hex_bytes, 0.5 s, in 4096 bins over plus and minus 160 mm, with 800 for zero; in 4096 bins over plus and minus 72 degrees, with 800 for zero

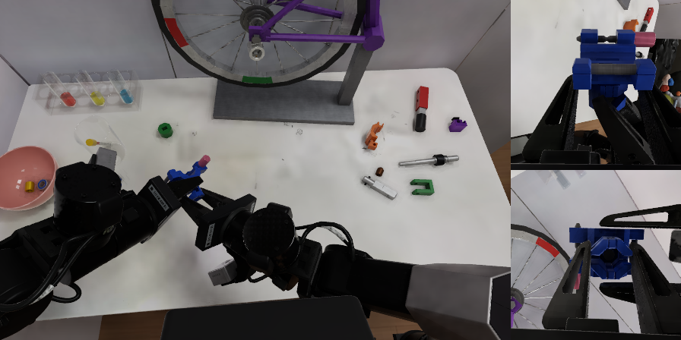R -95 465 168, -77 25 59, -60 -61 -52, 30. L -105 459 175, 53 58 62, 59 -78 23, 51. Camera 696, 0 91 42, 100 0 0

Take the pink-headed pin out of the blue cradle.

8008008007FF8047FEFFF7FA8067F87FE7FA800FFF
